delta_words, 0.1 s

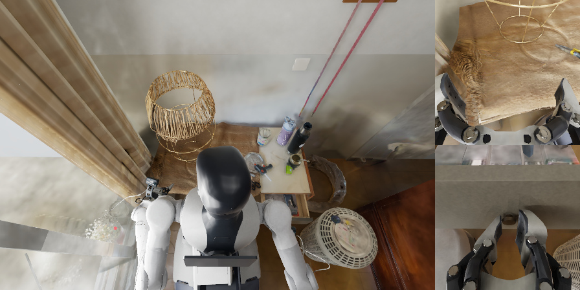R 424 1426 226, 2 34 94, 100 -1 -1, 19. L -341 1198 447, 27 29 92, 96 0 -28, 126. Camera 1348, -1 86 50, 100 1 0

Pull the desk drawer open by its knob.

R left 3 up 1 near 23 tipaway 0 close 19
